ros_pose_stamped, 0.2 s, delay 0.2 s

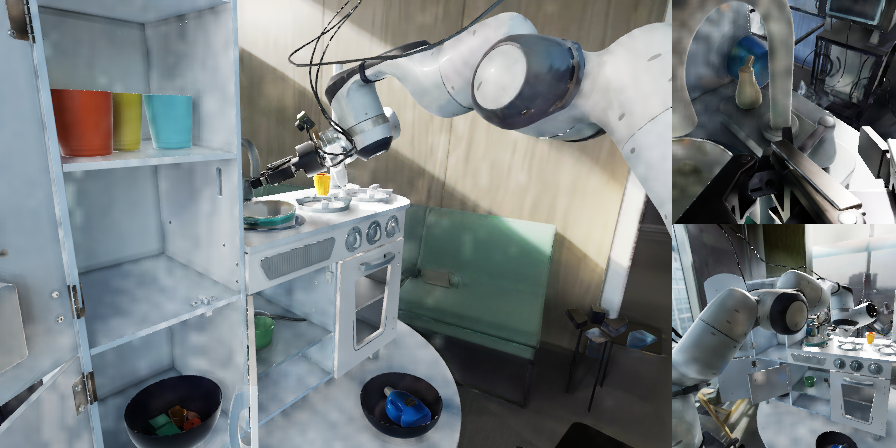R 859 -3 509, 54 73 -41, 81 -59 1, 52. Camera 46 472 672, 72 -64 -27, -66 -75 4
pose: {position: {x: 0.8589, y: -0.0026, z: 0.5093}, orientation: {x: -0.747, y: -0.384, z: -0.487, w: 0.242}}
gripper: {position: 0.0521}

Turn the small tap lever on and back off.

pose: {position: {x: 0.8684, y: -0.0165, z: 0.5026}, orientation: {x: -0.757, y: -0.384, z: -0.473, w: 0.238}}
gripper: {position: 0.0518}
